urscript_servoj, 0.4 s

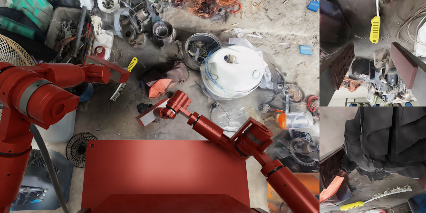R joints 147 -112 -153 -39 42 65 -161, 388 83 25, 23 31 -92, -59 80 12, 68. L joints -28 113 -103 86 -19 -2 -160, 569 200 147, 47 -23 -85, 44 90 1, 46. Camera 189 31 943, 24 -1 -97, 1 -100 1
servoj([2.5715, -1.9472, -2.6761, -0.6773, 0.7254, 1.1392, -2.8133]) # right
rq_move(71) # right
servoj([-0.4844, 1.9736, -1.7901, 1.4991, -0.3353, -0.0406, -2.7929]) # left
rq_move(129) # left

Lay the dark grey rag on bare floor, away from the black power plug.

servoj([2.5704, -1.9462, -2.6727, -0.6771, 0.7287, 1.1388, -2.8255]) # right
rq_move(0) # right
